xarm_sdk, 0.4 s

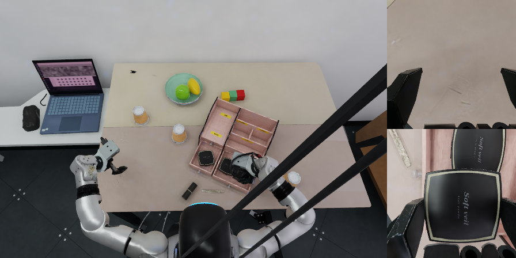R 276 -176 82, 13 31 -94, 92 -39 0, 67. L 321 302 118, 39 -44 -81, -75 -67 0, 81. Camera -5 36 977, 47 -2 -88, -2 -100 2
right.set_servo_cartesian([276.1, -176.3, 81.6, -179.9, -19.7, 67.1])
right.set_gripper_position(701)
left.set_servo_cartesian([321.4, 302.4, 118.2, -179.8, -36.0, -48.4])
left.set_gripper_position(839)

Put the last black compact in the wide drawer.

right.set_servo_cartesian([279.2, -190.2, 74.8, -180.1, -20.2, 64.2])
right.set_gripper_position(551)
left.set_servo_cartesian([321.5, 302.4, 118.2, -179.8, -35.9, -48.5])
left.set_gripper_position(850)
